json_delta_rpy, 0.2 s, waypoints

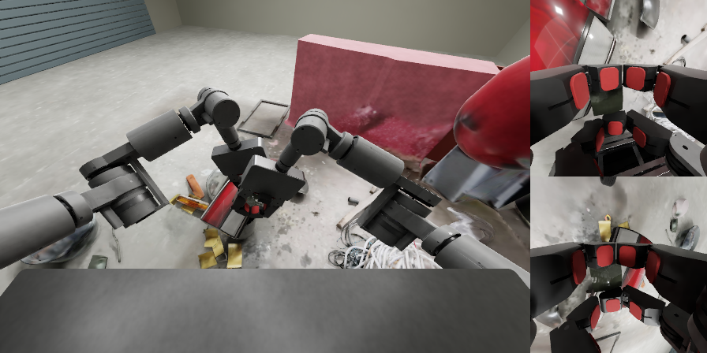R 482 72 346, -4 42 -91, 4 91 42, 1. L 593 22 339, 5 -26 -96, -5 -96 26, 0. Base. Camera 136 2 995, 64 0 -77, 0 -100 0

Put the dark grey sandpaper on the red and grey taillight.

{"right": {"position": {"x": 0.3, "y": 0.3, "z": -0.3}, "rotation": {"roll": -0.2, "pitch": 0.1, "yaw": 0.8}, "grip": 0.00}, "left": {"position": {"x": 0.5, "y": -0.3, "z": 0.1}}, "base": {"forward": 6.0, "left": 8.5, "turn_left": -0.2}}
